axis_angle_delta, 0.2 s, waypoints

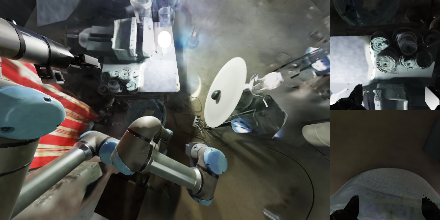R 111 151 188, 29 11 -95, -34 94 0, 87. L 370 352 886, 49 2 -87, -5 100 -1, 88. Camera 88 -5 1216, 30 2 -95, 7 -100 0

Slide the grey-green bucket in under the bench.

right position: 5.5 2.0 -0.1; rotation: 0.36 -0.93 0.00 5.7; gripper: 8.7
left position: 0.0 0.0 0.0; rotation: -0.72 0.33 -0.61 0.1
